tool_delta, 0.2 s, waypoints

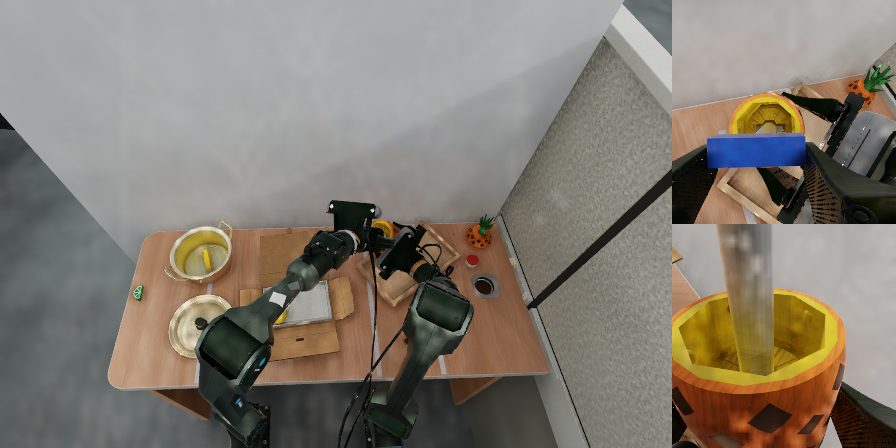R 140 897 561, -47 34 82, 60 -55 58, 82. L 81 793 508, 44 67 60, 90 -29 -33, 56. Camera 1001, 0 83 56, 100 0 0

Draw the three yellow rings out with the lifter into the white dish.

R500500500500500500478 L499501508500500500484
